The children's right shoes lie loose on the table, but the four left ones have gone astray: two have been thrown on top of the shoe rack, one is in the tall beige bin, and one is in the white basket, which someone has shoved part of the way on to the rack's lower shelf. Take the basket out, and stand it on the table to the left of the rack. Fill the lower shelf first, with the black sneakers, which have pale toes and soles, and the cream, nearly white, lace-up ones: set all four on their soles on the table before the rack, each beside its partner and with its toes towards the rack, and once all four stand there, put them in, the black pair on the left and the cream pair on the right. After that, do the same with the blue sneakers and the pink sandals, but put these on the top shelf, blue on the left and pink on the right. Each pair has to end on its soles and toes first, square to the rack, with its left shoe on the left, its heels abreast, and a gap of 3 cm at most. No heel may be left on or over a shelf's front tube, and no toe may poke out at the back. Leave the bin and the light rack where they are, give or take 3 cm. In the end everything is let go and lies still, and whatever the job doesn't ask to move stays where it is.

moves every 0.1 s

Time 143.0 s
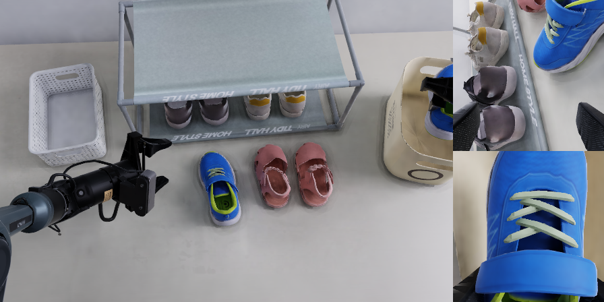C565 R605667351506598521595501469060 L468689334565552555487579440082

R472479481503500500490 L486500497494486497500
R467486476 L486499496493486496500
R476488483 L490500497495490497500
R476489484 L490500497495490497500
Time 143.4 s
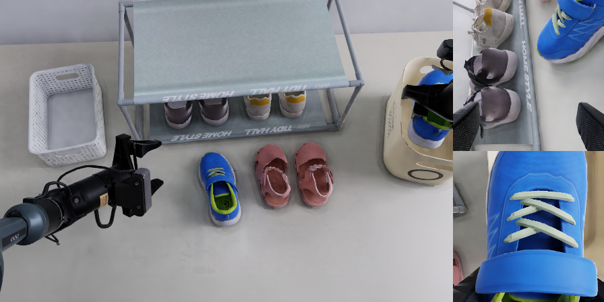C565 R594665345506598521595501470060 L464688333560553560498576435082

R473489482503500500490 L489500496495488497500
R469490478 L487500495494486496500
R476490486503500500490 L490501497495489497500
R476491487503500501490 L491501496494490497500
